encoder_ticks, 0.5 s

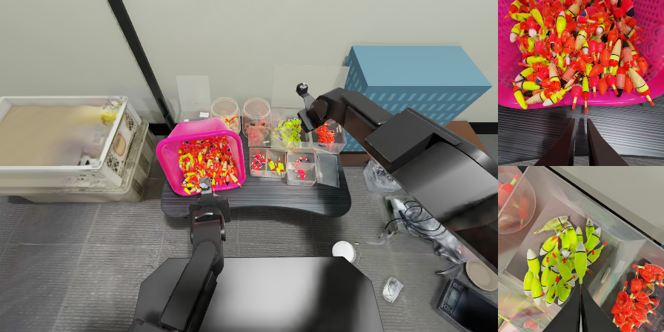R joints -46 14 45 -35 -36 17 49, 708 -171 74, 32 19 -93, 51 -86 0, 0. L joints -12 2 -18 86 1 26 -23, 464 129 39, 77 11 -62, 13 -99 -1, 12. Torso joints 260. Base. Camera 216 23 656, 50 -1 -87, -1 -100 0
1519,2202,2565,1649,1642,2244,2600,0,1916,2074,1841,3030,2054,2339,1784,12,260,0,0,2048

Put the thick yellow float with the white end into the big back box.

1504,2180,2574,1712,1650,2259,2567,0,1921,2058,1810,3029,2075,2365,1784,12,260,0,0,2048
